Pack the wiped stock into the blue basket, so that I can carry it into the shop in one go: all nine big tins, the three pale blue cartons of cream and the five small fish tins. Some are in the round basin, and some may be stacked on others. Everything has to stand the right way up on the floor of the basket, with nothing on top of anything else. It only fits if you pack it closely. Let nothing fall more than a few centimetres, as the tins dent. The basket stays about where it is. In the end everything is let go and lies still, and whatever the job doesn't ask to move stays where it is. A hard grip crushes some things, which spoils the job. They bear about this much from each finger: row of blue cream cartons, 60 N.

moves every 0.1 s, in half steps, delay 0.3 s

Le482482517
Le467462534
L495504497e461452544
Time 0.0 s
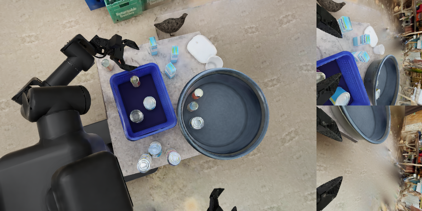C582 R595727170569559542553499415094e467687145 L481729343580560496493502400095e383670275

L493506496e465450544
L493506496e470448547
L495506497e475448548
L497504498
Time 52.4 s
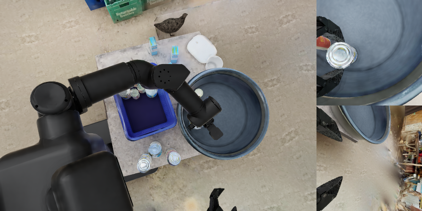C582 R595727170569559542553499415094e467687145 L561762257510598486421500439072e499645293

hold
L500476500
L500454500
L509418501
L516396501
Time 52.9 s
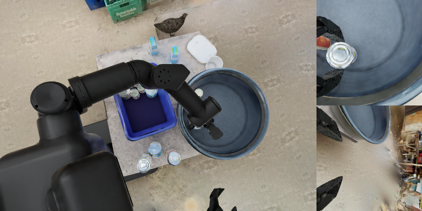C582 R595727170569559542553499415094e467687145 L560761257510599486421499439072e499644294

L512382500500504496490
L509378501500510496490
L489382510498514496490
L473388516498514496490
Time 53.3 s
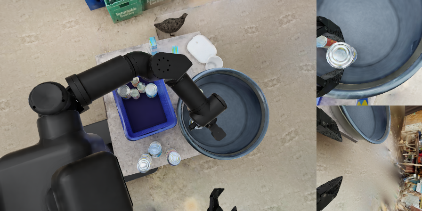C582 R595727170569559542553499415094e467687145 L559750257509599487421499439072e499638299

L455414526501514498490
L449432525499514497490
L443454526499512497490
L443468530501510498490
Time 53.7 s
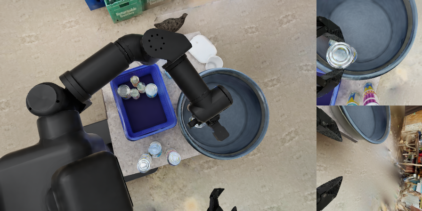C582 R595727170569559542553499415094e467687145 L554726259508599485416499446072e496624310

L441478526500510500490
L441482526500510500490
L442488527501510498490
L443492526499510497490
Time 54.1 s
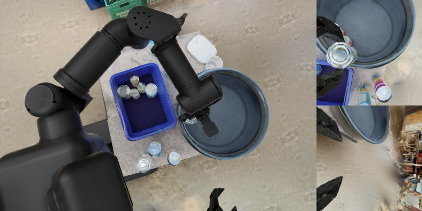C582 R595727170569559542553499415094e467687145 L543719264508598485412499453072e489618320

L441498526499510497490
L441500526500510500490
L439502525500510500490
L442502525499510497490
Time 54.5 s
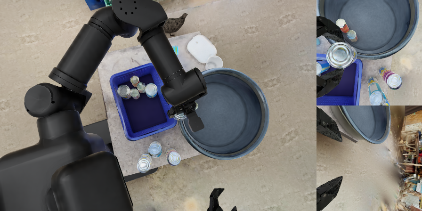C582 R595727170569559542553499415094e467687145 L529717270507599484408500460072e478615329

L439506525500508500490
L437508524500508500490
L440512524498510499490
L440512524498510499490
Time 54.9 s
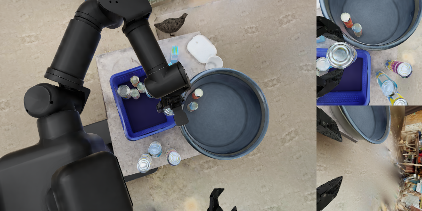C582 R595727170569559542553499415094e467687145 L516719275505599484406500466072e468614336

L437514524500510500490
L438516523500510500490
L438518523500508500490
L438520523499508502490
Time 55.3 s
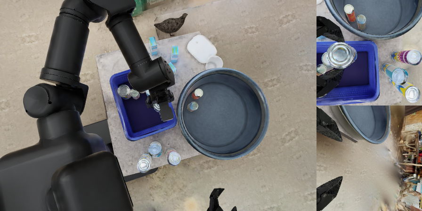C582 R595727170569559542553499415094e467687145 L505721280505598483404500472072e457615340

L462510511
L469510511498504499490
L473512513499506497490
L459516512499504502490
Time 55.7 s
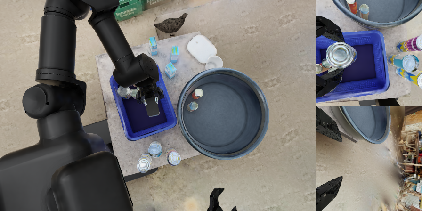C582 R595727170569559542553499415094e467687145 L492725285503599483402499479072e443616343

L477506502
L486506503498502499490
L487508506499504497490
L484510506
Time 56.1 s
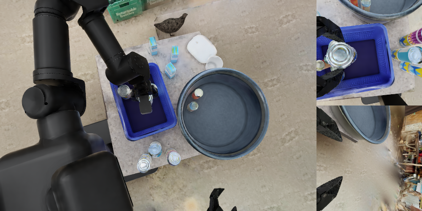C582 R595727170569559542553499415094e467687145 L486728288502599483402499482072e434618344

L486506503500502500490e488500500
L492504502
L496502502
L496502502498502499490
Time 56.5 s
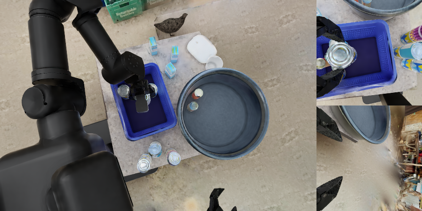C582 R595727170569559542553499415094e467687145 L482730289502598483401500484072e429619343

L493504503
L495504504500502500490
hold
hold
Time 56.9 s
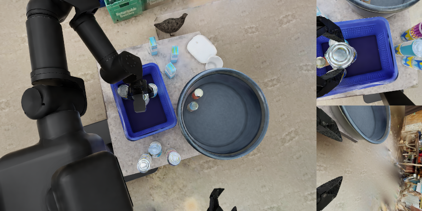C582 R595727170569559542553499415094e467687145 L481731289502598482401499486072e427619343

L504498500
L504498500
hold
hold
hold
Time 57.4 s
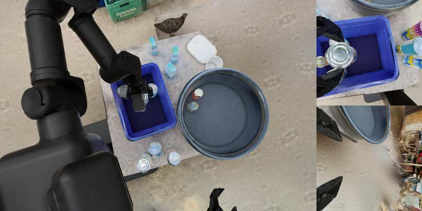C582 R595727170569559542553499415094e467687145 L480731290502598483401499486072e426620343

L500528500
L502556501
L494570501
L493572500
L492572502
L491566506
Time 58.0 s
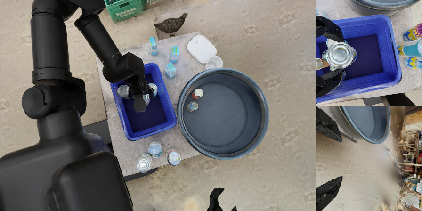C582 R595727170569559542553499415094e467687145 L481738290503598482401501486072e433619343

L492544505
L492536505
L496534502
L494534506
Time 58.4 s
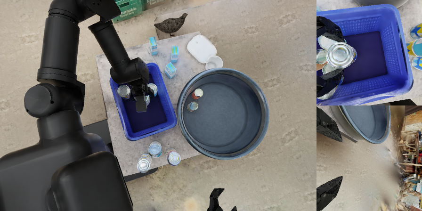C582 R595727170569559542553499415094e467687145 L481751291502598483401500486072e443622343

L494522501
L497518501
L499516497
L499516497
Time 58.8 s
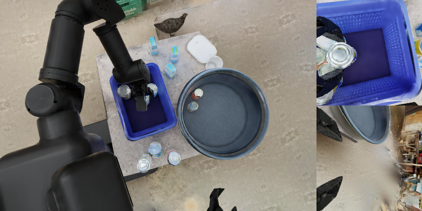C582 R595727170569559542553499415094e467687145 L480757292502598483401500486072e446625342

L498514496
L499510497
L498510499
L499512497
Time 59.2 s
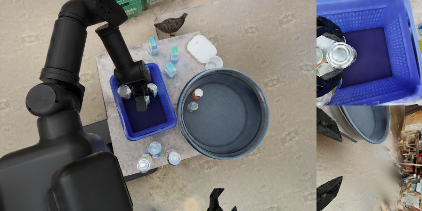C582 R595727170569559542553499415094e467687145 L480760292502598483401500486072e448626341

L498510496
L498506496500500500515
L499504497500500500515
L498502499500500500513
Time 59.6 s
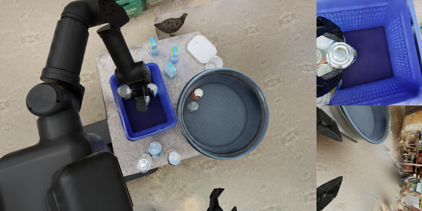C582 R595727170569559542553499415094e467687145 L480762293502599483401500486072e449627341

L496502500500500500507
L496502500
L496502500
L496502500
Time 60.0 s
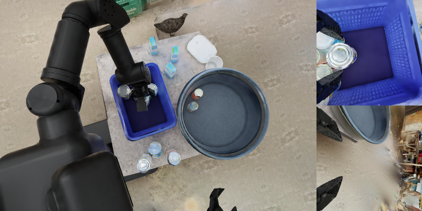C582 R595727170569559542553499415094e467687145 L481762292503598483401500486085e450628341

hold
hold
hold
hold
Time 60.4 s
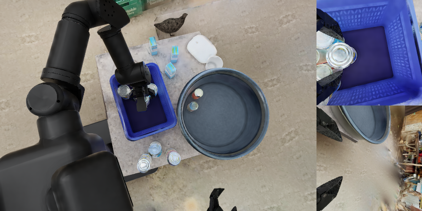C582 R595727170569559542553499415094e467687145 L481763292503598483401500487086e450628341

L500490500
L500480500
L503462502
L505448503
L517440485498494499500
L527436465497490498500
L537448450497490498509
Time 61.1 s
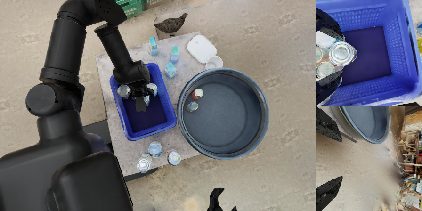C582 R595727170569559542553499415094e467687145 L479759292502598483401499487086e447626342

L539462446498490496509
L537472441498494496507
L531478439496494500500
L534480439497492498500
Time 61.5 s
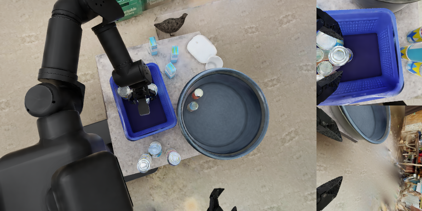C582 R595727170569559542553499415094e467687145 L484747285503598481402499479089e446623342

L536482440497492498500
L535482437495492497500
L538484439497492498500
L534486439497492498500
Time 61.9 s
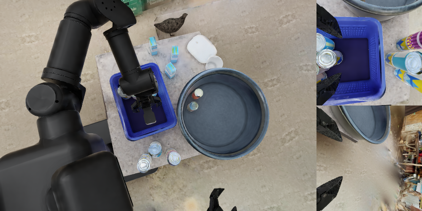C582 R595727170569559542553499415094e467687145 L490743273505598479404499472095e456625339

L537488438497492498500
L534490439497490498500
L537488438497490498500
L532490438496492500500
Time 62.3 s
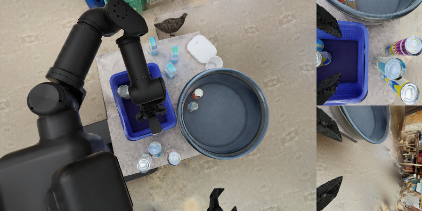C582 R595727170569559542553499415094e467687145 L496740261508597477406500466095e466630335

L535490437497492498500
L534490439497490498500
L535490437497492498500
L535492437497492498500
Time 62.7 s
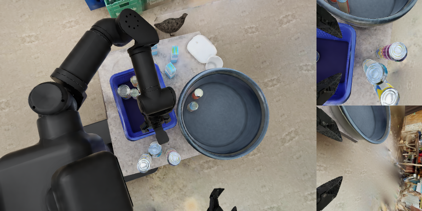C582 R595727170569559542553499415094e467687145 L503738249511596476409500459095e475634329

L533492436497490498500
L533492436497490498500
L533494436497490498500
L534494434497490498500
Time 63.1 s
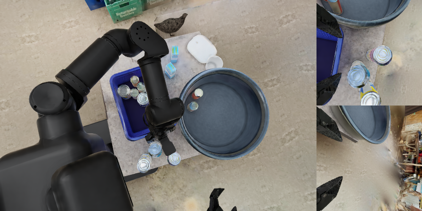C582 R595727170569559542553499415094e467687145 L509736237514596475412500452095e483638321

L533494436497492498500e535506451
L521496459e523498472
L518498469498496499500
L521498466498494499500
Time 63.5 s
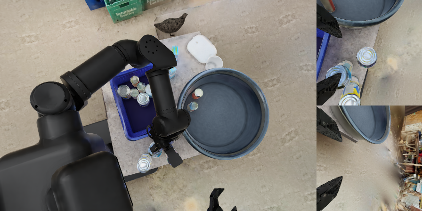C582 R595727170569559542553499415094e467687145 L516735225517595474416500446095e489641312

L521496459497494498500
L512498474
L508500479
L509500478500496500500
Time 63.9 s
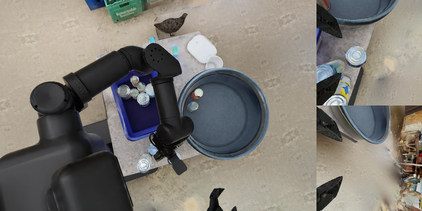C582 R595727170569559542553499415094e467687145 L519735219518595474418500443095e493642307

L511500476
L507502481498498499500
L507500485
L507500485498498499500
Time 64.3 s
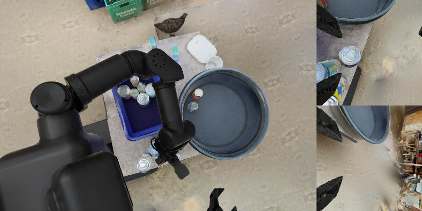C582 R595727170569559542553499415094e467687145 L522735214520594474420500440095e495643303

L507500485
L507500485
L506498487498498499500
L504498490
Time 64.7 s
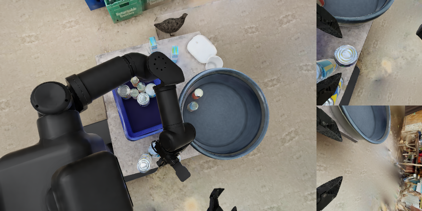C582 R595727170569559542553499415094e467687145 L523735212521594473420500440095e495644301

L499500494
L499498497
L499498497
L500498496
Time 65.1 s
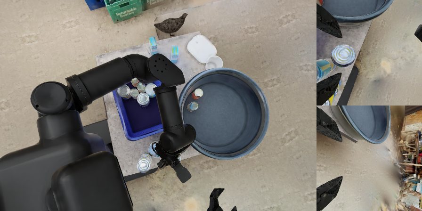C582 R595727170569559542553499415094e467687145 L524736210522594473421500438095e496644299

hold
L502510497
L502520497
L498520499
L497518498
L500516500
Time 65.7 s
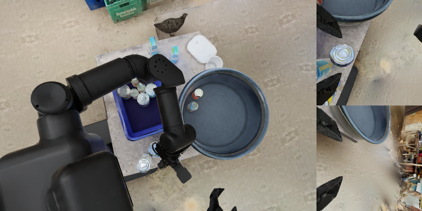C582 R595727170569559542553499415094e467687145 L525736209522594473421500438095e496645299

L497516501
L497514501
L498510499
L500510500
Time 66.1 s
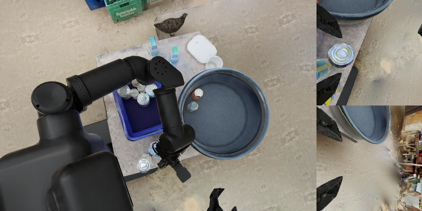C582 R595727170569559542553499415094e467687145 L525740209522594473421500438095e495646298

L500512500
L497508501501500503460
L497502501501500503460
L500500500500500500460e496510500
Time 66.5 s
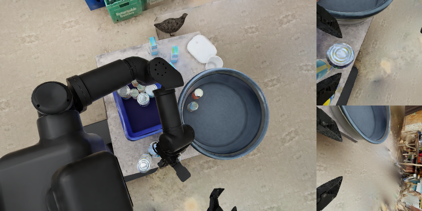C582 R595727170569559542553499415094e467687145 L525742209522594473421500438095e495647298

L500500500500502500460e494510501
L500500500500500500460
L501498503500500500460
L501500503500500500460
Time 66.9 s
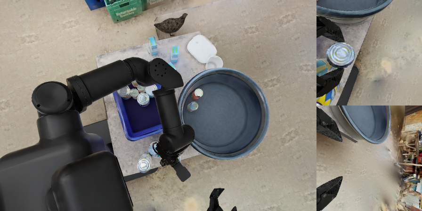C582 R595727170569559542553499415094e467687145 L524742209521594473421500439072e495648298

hold
hold
hold
L500476500
L500452500
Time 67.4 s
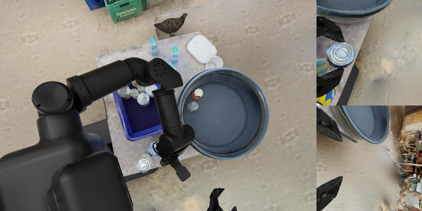C582 R595727170569559542553499415094e467687145 L524742209521594473421500439072e495648298

L503420502
L506400509499498497490
L501396532
L496402552499498497490
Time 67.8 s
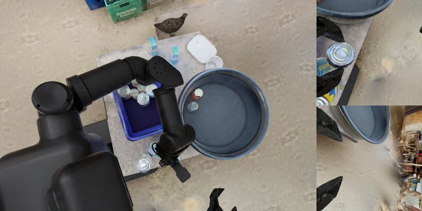C582 R595727170569559542553499415094e467687145 L523737210520594473421499439072e495646299

L492430566
L489452562
L484472563499498497490
L484480563
